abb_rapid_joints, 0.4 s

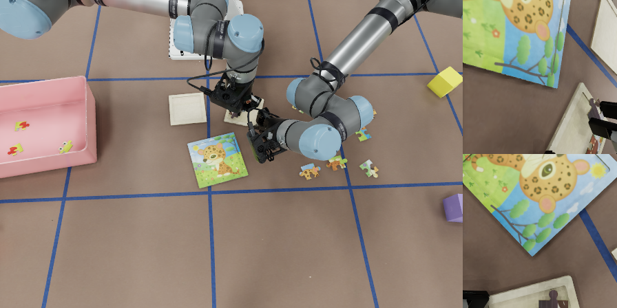R joints 19 -33 74 -89 103 106, 350 78 34, 0 -1 -100, -49 -87 1, 27. L joints -39 -130 -64 -114 -157 3, 401 142 18, -57 -30 -76, -68 -35 65, 0. Camera 849 2 815, -41 6 -91, 6 100 4
T_ROB_R: MoveAbsJ [18.7,-33.5,74.5,-89.1,102.6,106.1], vmax, fine, tool0;
T_ROB_R: g_MoveTo 27.2;
T_ROB_L: MoveAbsJ [-39.4,-130.3,-63.9,-113.8,-156.6,3.0], vmax, fine, tool0;
T_ROB_L: g_MoveTo 0.0;

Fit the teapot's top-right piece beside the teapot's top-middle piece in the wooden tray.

T_ROB_R: MoveAbsJ [14.6,-26.7,66.9,-87.1,100.0,93.6], vmax, fine, tool0;
T_ROB_R: g_MoveTo 0.4;
T_ROB_L: g_MoveTo 0.1;
